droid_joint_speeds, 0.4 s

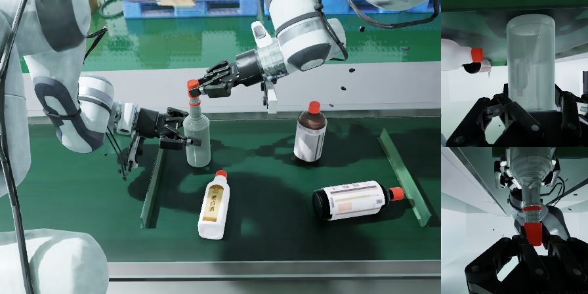R joints 0 28 27 -109 81 129 -130, 563 135 238, 0 93 -36, -100 0 1, 28. L joints 6 41 2 -111 -77 99 152, 566 136 96, 0 -96 -27, 100 -1 2, 66. Camera -186 38 702, 75 4 -66, 3 -100 -4

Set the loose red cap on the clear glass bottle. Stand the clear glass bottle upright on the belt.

[0.00, 0.01, 0.00, 0.00, 0.00, 0.00, -0.01, 1.00, 0.00, 0.00, 0.00, 0.00, 0.01, 0.00, 0.00, 0.71]
